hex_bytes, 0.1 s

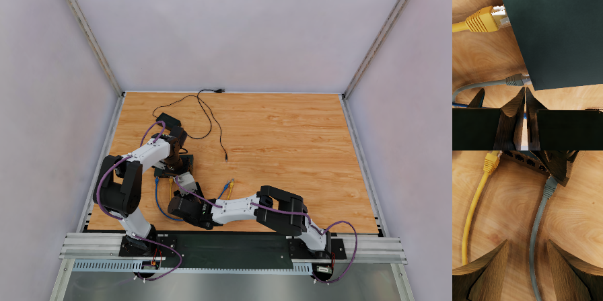R -148 941 341, -36 56 75, 90 0 43, 45. L -154 928 424, 6 100 -1, 21 0 98, 0. Camera 963, 0 86 51, 100 0 0

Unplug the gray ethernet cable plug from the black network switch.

8037FF7FC80880080CFDC8008008008097FC800FFF
